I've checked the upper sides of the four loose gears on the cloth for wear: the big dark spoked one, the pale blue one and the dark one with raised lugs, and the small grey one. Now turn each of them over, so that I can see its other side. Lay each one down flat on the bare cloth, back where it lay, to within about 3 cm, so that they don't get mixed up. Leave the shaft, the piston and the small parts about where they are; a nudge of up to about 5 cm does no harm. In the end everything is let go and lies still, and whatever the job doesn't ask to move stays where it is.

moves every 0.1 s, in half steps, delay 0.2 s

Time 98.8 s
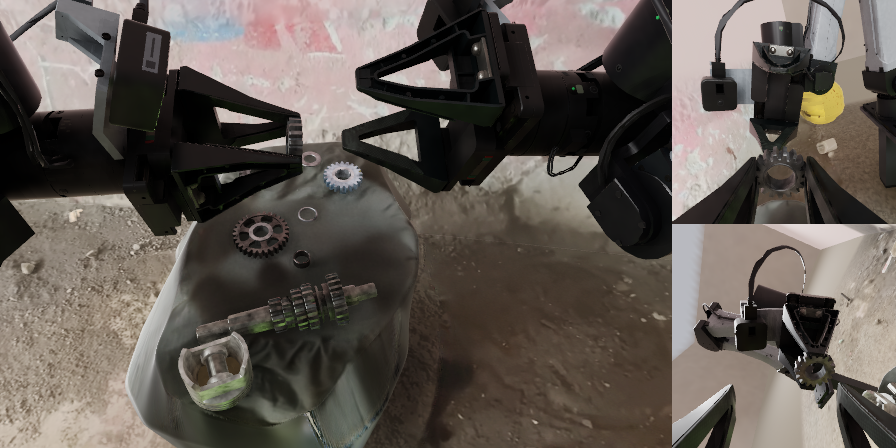C549 R501548312401493491491593535068 L492553311600496507508525404034

R493518499489498497500 L494476500516502496490
R496516499492498497500 L499478499513502496490
R497510500494500497500 L499482499508500497490
R499504499 L499484501
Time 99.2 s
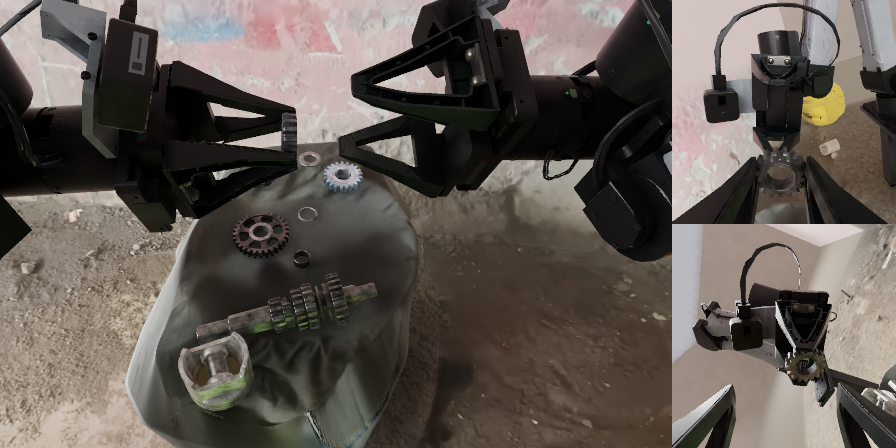C549 R501550312401494490491594532068 L491552311600495505507530405034

L500486503
L500492503
L501498504
hold
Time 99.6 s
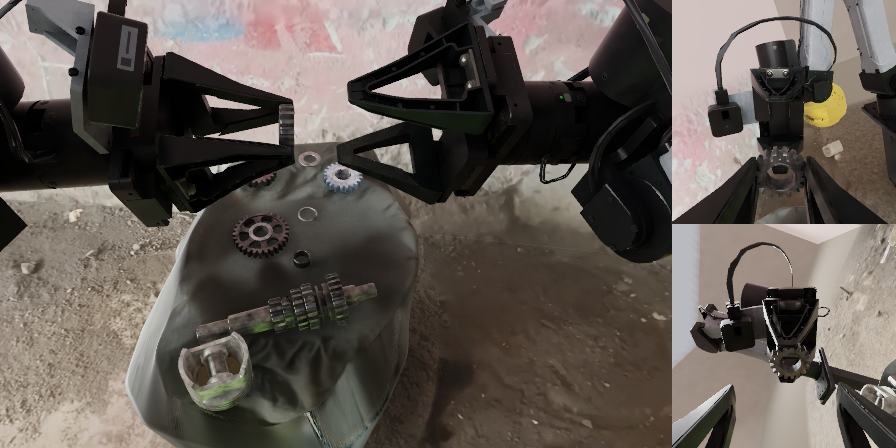C549 R500551312401495490492595530068 L491550311600493505507533406034

hold
R501496499
R500496500
hold
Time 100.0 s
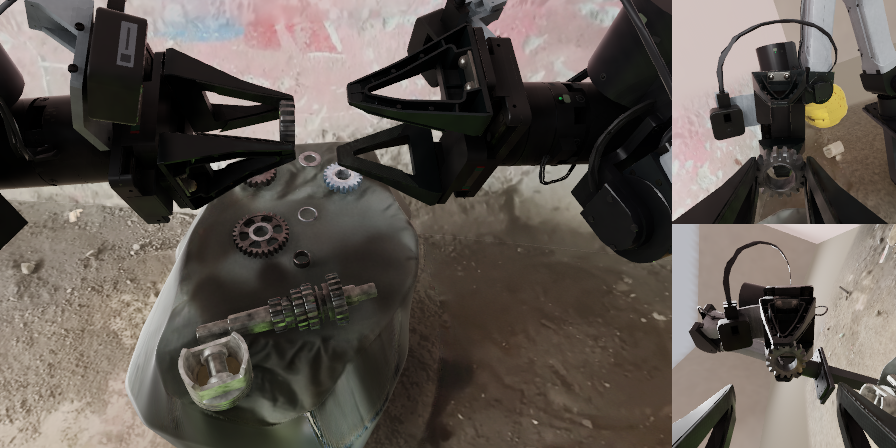C549 R500551312401495490492595531068 L491550311600493505507533406034

hold
hold
R482504504499504501500
R463508508497506500500
R450506504
